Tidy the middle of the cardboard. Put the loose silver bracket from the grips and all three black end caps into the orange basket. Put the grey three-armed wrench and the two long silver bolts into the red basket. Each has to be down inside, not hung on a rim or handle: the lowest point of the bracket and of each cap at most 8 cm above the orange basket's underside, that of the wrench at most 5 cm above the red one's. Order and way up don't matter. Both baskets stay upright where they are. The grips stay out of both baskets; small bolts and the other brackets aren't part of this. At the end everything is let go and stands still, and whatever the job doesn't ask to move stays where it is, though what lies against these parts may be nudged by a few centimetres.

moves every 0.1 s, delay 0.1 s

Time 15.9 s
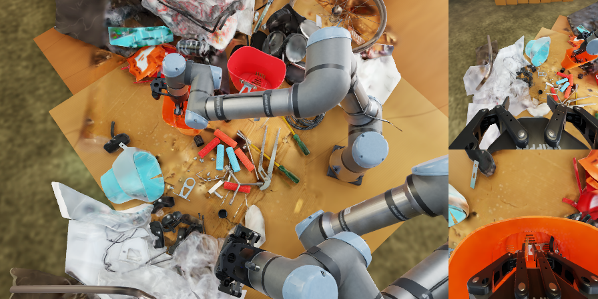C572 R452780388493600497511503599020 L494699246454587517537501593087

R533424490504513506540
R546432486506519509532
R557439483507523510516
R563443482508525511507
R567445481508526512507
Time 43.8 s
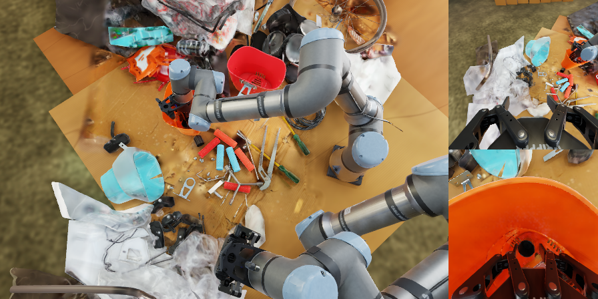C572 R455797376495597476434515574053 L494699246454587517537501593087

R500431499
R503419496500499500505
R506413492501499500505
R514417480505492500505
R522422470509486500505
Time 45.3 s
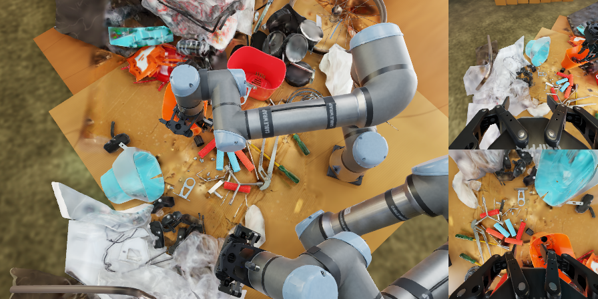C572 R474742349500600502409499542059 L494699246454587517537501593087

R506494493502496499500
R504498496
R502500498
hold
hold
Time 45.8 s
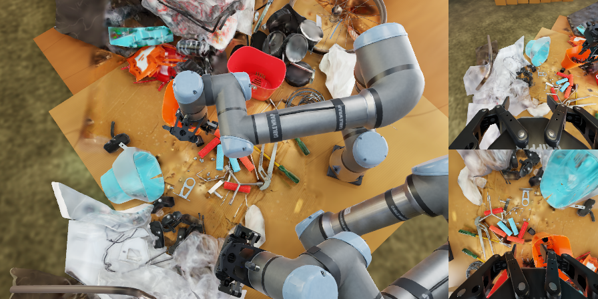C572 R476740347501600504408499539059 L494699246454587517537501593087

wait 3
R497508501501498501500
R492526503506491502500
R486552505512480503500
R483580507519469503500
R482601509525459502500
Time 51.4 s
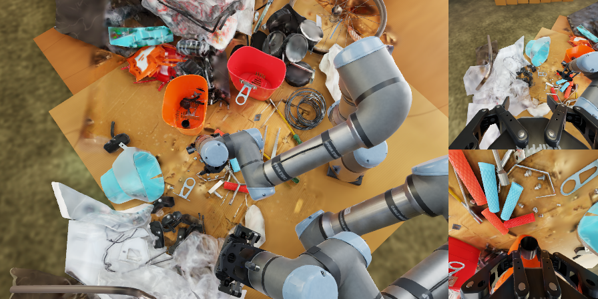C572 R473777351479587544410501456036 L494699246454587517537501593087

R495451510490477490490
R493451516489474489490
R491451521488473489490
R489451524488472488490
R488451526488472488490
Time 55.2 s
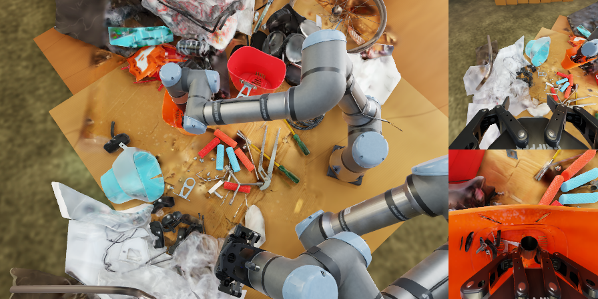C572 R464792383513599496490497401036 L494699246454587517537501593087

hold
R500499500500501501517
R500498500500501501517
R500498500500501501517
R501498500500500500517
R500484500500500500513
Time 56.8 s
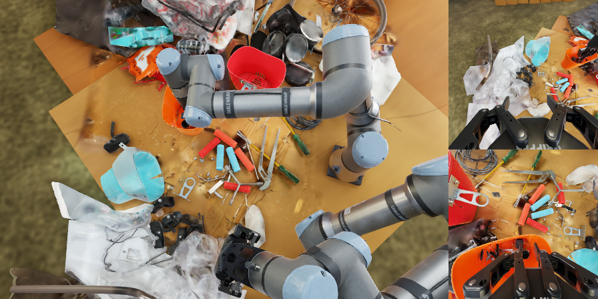C572 R472762369518597487466493406030 L494699246454587517537501593087

R521473469497513494500
R512485482498507496500
R506493490499504498500
R503497495
R501499497
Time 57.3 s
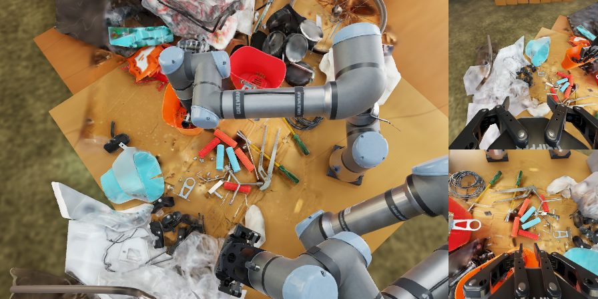C572 R478754360521596480452493412030 L494699246454587517537501593087

hold
hold
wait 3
R501505496500501500500
R507518482499506498500
R516537462497513497500
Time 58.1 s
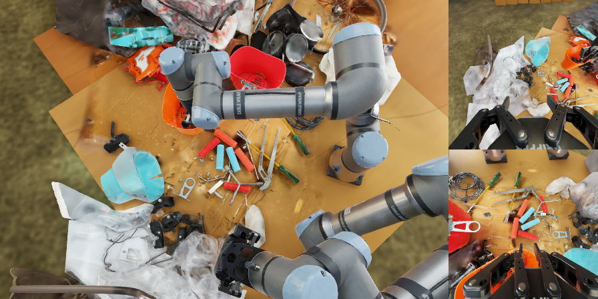C572 R479754359522595480452493413030 L494699246454587517537501593087

R528554440495521494500
R542568424493527492500
R555575416493531489500
R564573416493532487500
R565564426493529487500
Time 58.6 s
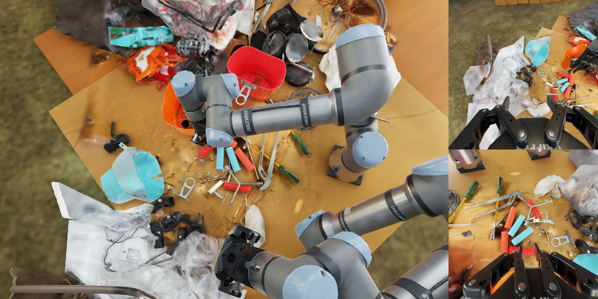C572 R489773339523592469431492428030 L494699246454587517537501593087

R555548443495523489500
R539531462496515492500
R524518478498509495500
R512509489499505498500
R506504495
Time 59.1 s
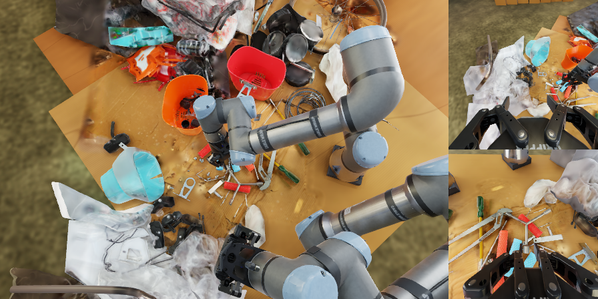C572 R501784325524589460419496442030 L494699246454587517537501593087

R502501498
hold
hold
hold
hold
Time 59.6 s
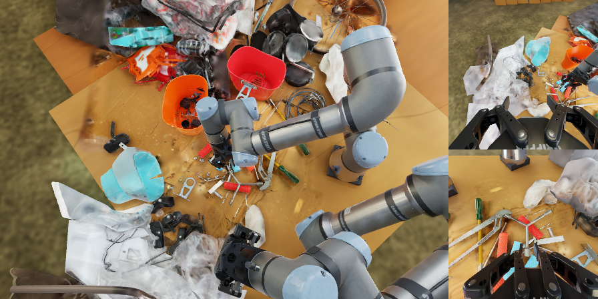C572 R502785324524588460418496444030 L494699246454587517537501593087

hold
R501505498
R503510495
R504515493
R506519492
R506521491
R506522491
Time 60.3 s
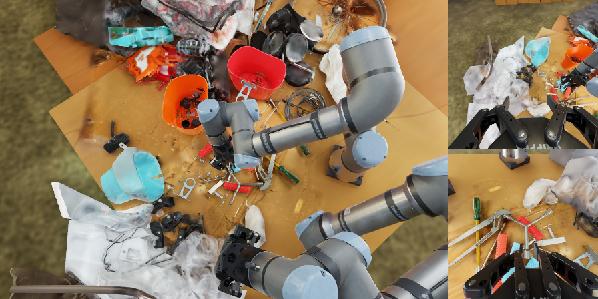C572 R503787323523588460418496444030 L494699246454587517537501593087

R506522491
R507523490
R506521491
R506520491
R505518493
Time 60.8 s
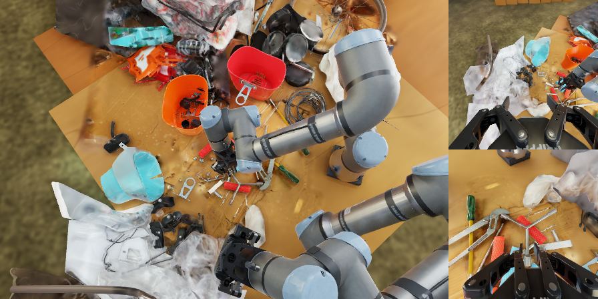C572 R505794320523588460418496443030 L494699246454587517537501593087

R505516494
R504512495
R503510496
R502507498
R502505498
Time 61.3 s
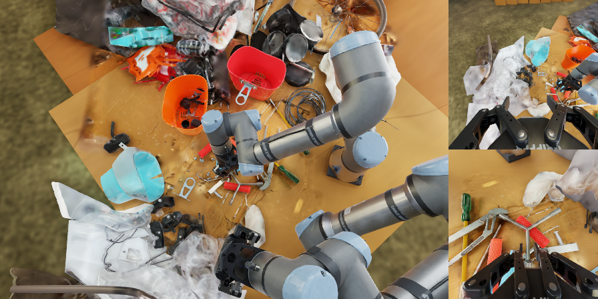C572 R506797318523588460418496443030 L494699246454587517537501593087

R501504499500500499470
R501502500500500499470
R501502500500500499470
hold
R500501500500500500485
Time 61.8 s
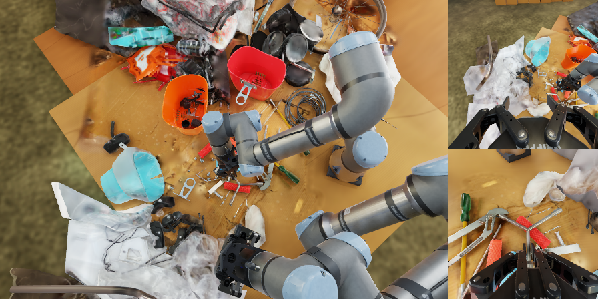C572 R506798318524588460418496444016 L494699246454587517537501593087

R500501501500500500484
R500485501500500500484
R501469502
R503451512503503501490
R505437523506507502490
R509435541511514502490
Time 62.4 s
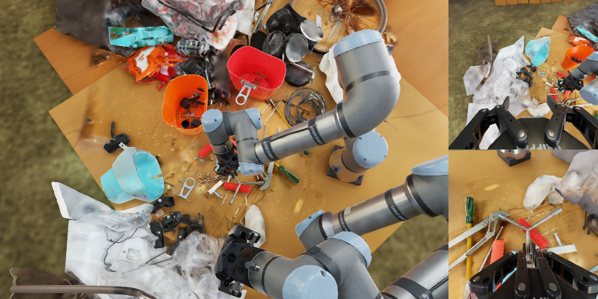C572 R507793318524588460417497444016 L494699246454587517537501593087

R513436555515519503490
R516440566517522503490
R513455554514518503490
R516458557515519503490
R516458560516520503490
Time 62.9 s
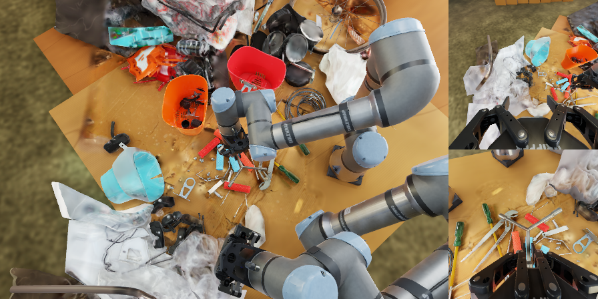C572 R510775333516594469409502459016 L494699246454587517537501593087

R518454567518523503490
R519450573519525503490
R515460557515519503490
R515458559515520503490
R516457561516520503490
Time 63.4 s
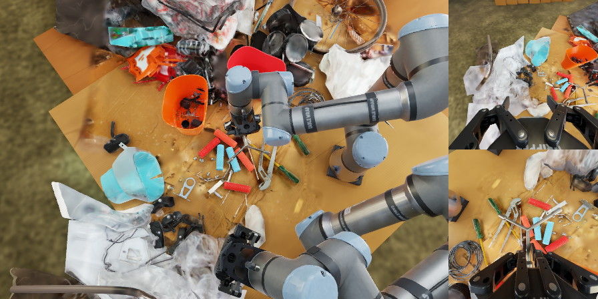C572 R516761353508599485402505482016 L494699246454587517537501593087

R517453567518523504490
R519449573519524504490
R515459557515519503490
R516458559515520503490
R516457561516520503490
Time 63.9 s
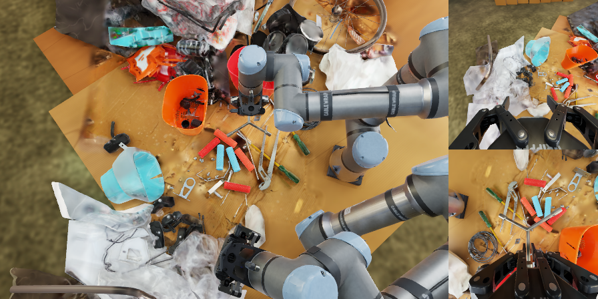C572 R520750370504600500400504503016 L494699246454587517537501593087

R518453567518523504490
R519449573519524504490
R516459557515519503490
R516457559516520503490
R517456561516521503490
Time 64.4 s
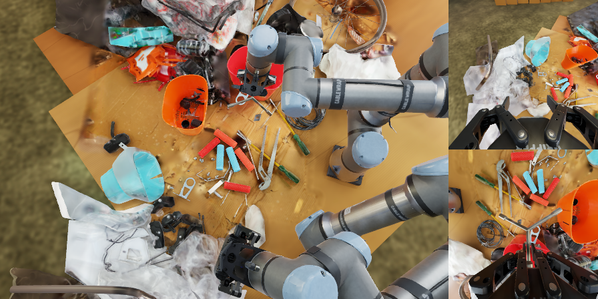C572 R526736390503598517404499527016 L494699246454587517537501593087

R518452567518523504490
R519450571519524504490
R520449572519524504490
R516460555515518503490
R511473538510512502490
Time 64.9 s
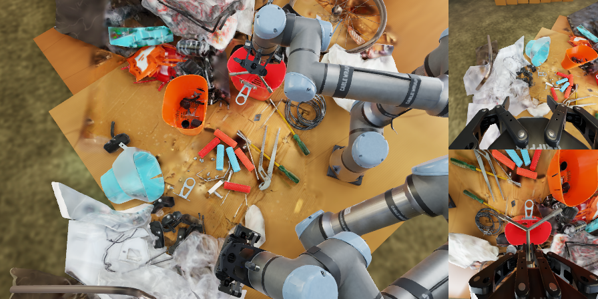C572 R531723408506594532411490545016 L494699246454587517537501593087

R507484522506507501490
R504491511503504501490
R502495505
R501497503
R501498502
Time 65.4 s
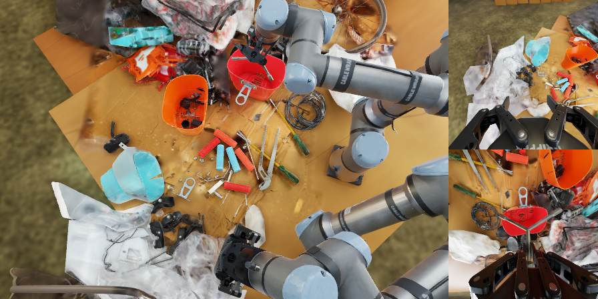C572 R533718415508592538416486552016 L494699246454587517537501593087

R500499501
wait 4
R498506502
R496522509
R494545520
R494571532
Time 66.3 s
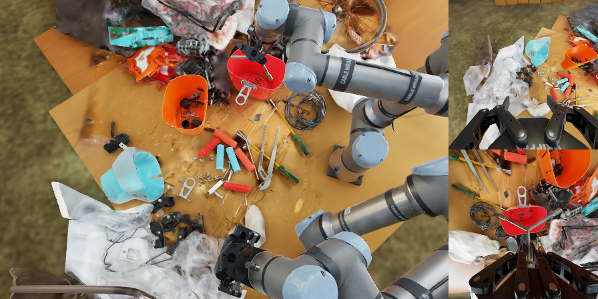C572 R533719416507592539416485552016 L494699246454587517537501593087

R498594542
R505609548
R514615550
R523612546500499499490
R527599539
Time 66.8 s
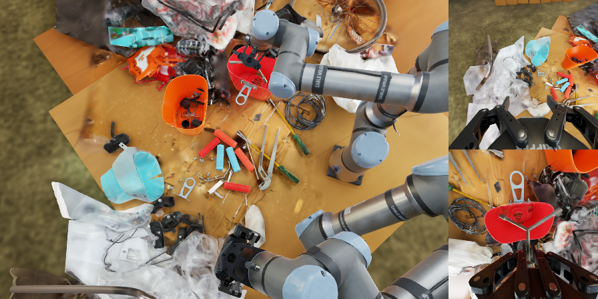C572 R533749430507592539416485552016 L494699246454587517537501593087

R525576529
R519551518
R513531510
R508517505
R504509502
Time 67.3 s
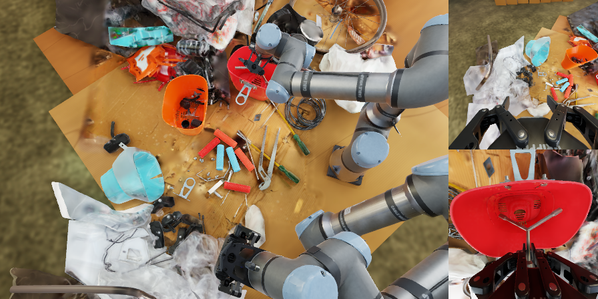C572 R539767437507592539415485551016 L494699246454587517537501593087

R503505501
R502503500
R501502500
hold
hold
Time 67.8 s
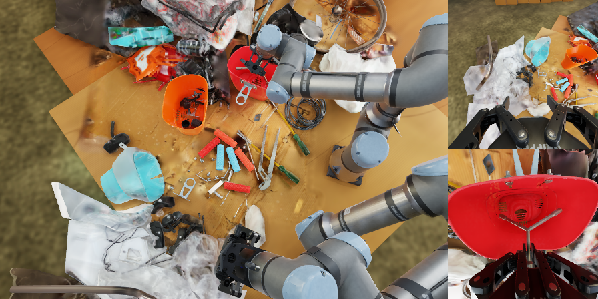C572 R539768437508592539415486551016 L494699246454587517537501593087

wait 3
R500505499
R499511498
R499517497
R499521496
R498523496
R498524496
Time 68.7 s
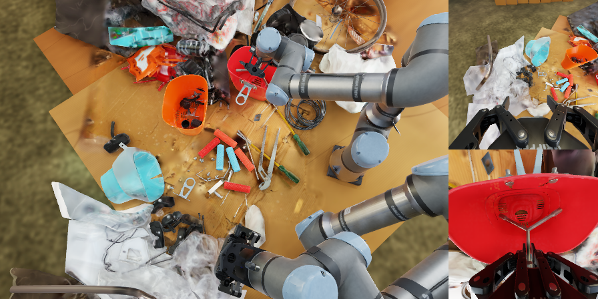C572 R540772437508592538415486552016 L494699246454587517537501593087

R498523496
R498523496
R498519497
R499516497
R499511498500500500517
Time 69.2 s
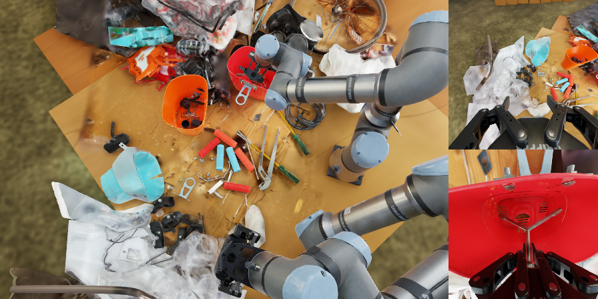C572 R539778436508592538415486552016 L494699246454587517537501593087

R499507499500500500517
R499503499500500500517
R499501499500500500517
R497488492499500500509
R496475484
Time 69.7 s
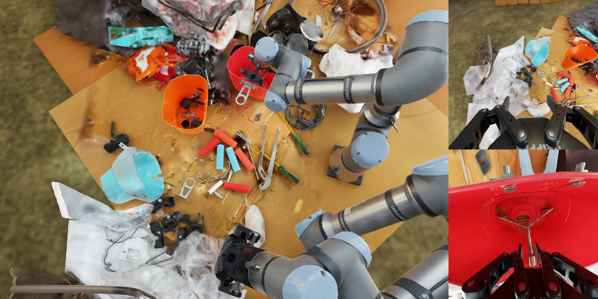C572 R539781435508592538416486552033 L494699246454587517537501593087

R491461467492495501489
R486449453485491502489
R482444440479488502489
R479441431475486502490
R483454444480489502500
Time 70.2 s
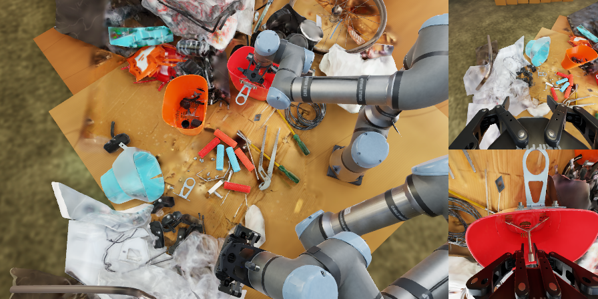C572 R536770425506596529413491548022 L494699246454587517537501593087

R484455444480488502500
R484455443480488502500
R487465456484491502500
R491474468489493501500
R494484481493496501500
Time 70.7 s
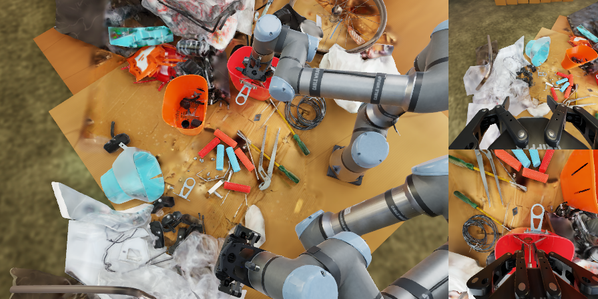C572 R530756407501600507407498538022 L494699246454587517537501593087

R497491491497498500500
R498495496
R499496498
R499497499
hold
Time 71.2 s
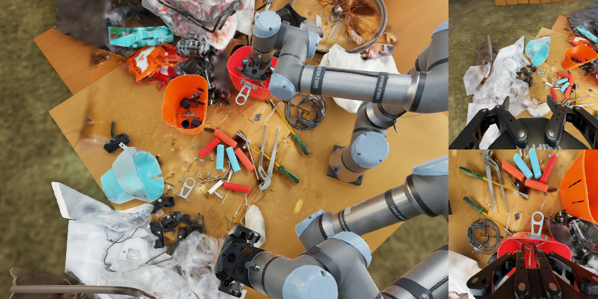C572 R530754405501600504407500536022 L494699246454587517537501593087

hold
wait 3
R495504495
R482512479499500501500
R464523454
R447537423
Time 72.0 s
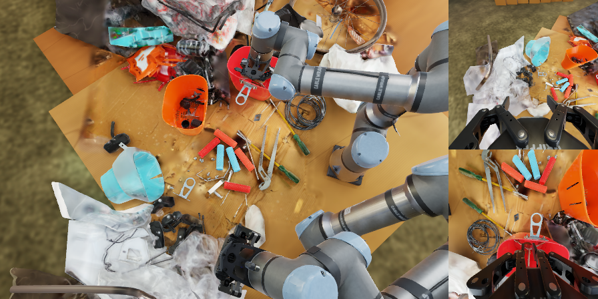C572 R527755402500600504407499536022 L494699246454587517537501593087

R434550391498499501500
R446542406
R447549386
R464537414
R466544392498499499500
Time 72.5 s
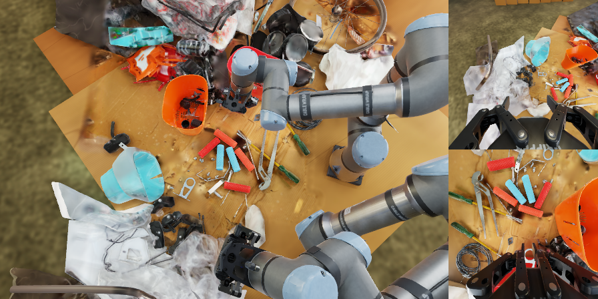C572 R510766377499600503407498536022 L494699246454587517537501593087

R471550373
R479541394
R486545383498499499500
R495544385
R502542390
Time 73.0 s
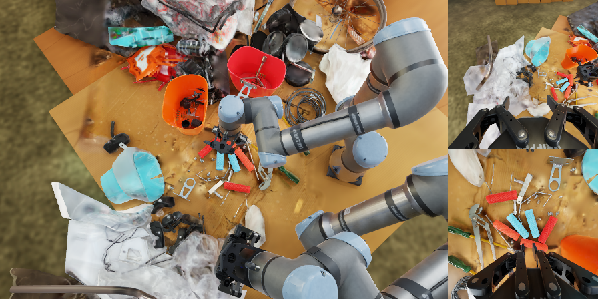C572 R501779341499600501406499535022 L494699246454587517537501593087

R505534409
R506524438
R505515463
R504509481
R503505491
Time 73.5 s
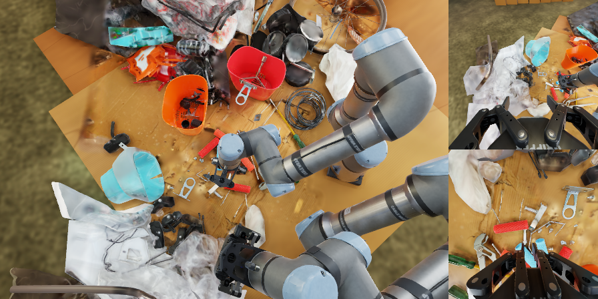C572 R501787320499600501406499534022 L494699246454587517537501593087

R502504496
R502502498
R501501500
hold
hold
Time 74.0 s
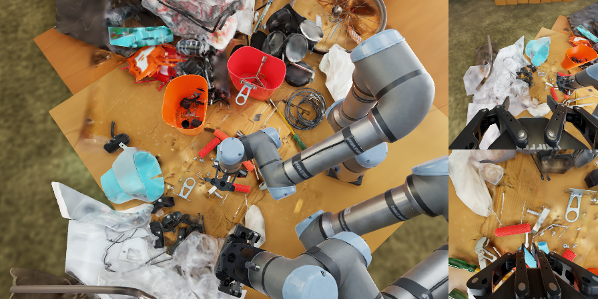C572 R502788318500600501406500534022 L494699246454587517537501593087

hold
R500501502
R500502501
R500503501
R500503501
R500504500
R500504500
R500504500
R500504500
R500504500
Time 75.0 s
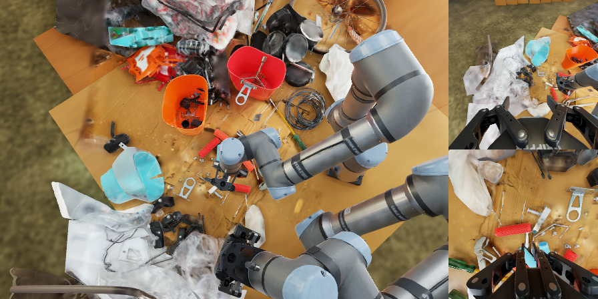C572 R502789318500600501406500534022 L494699246454587517537501593087

R501504500
R501504500
R501504500
R500504499
R500504499
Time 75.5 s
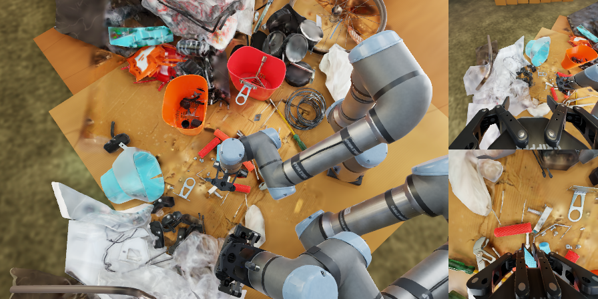C572 R502791319500600501406500534022 L494699246454587517537501593087

R500504499
R500503499
R500503499
R501504499
R501504499
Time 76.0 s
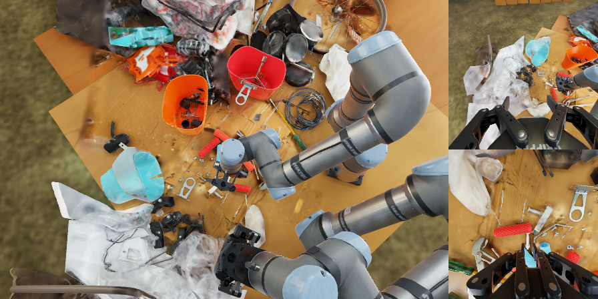C572 R502792319500600501406500534022 L494699246454587517537501593087

R501504499
R500504499
R500504499
R500504499
R500504499
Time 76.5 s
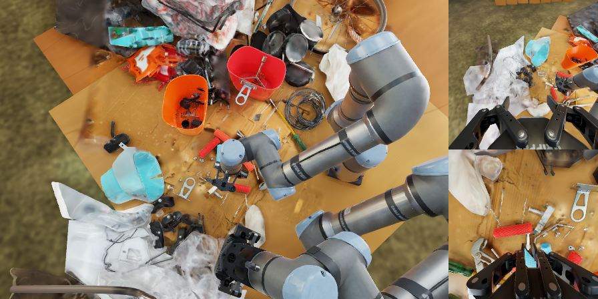C572 R503793319500600501406500534022 L494699246454587517537501593087

R500504499
R501504499
R501504499
R501504499
R500504499
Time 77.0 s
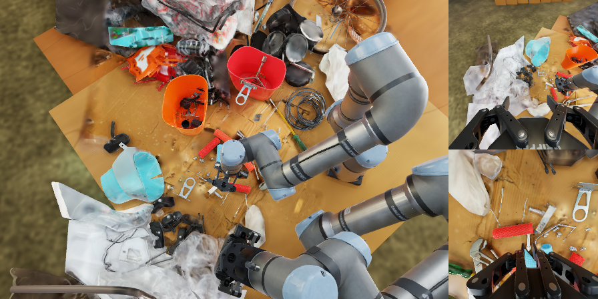C572 R503794318500600501406500534022 L494699246454587517537501593087

R500504499499501500500
R500504498
R500504499
R500504499
R500504500
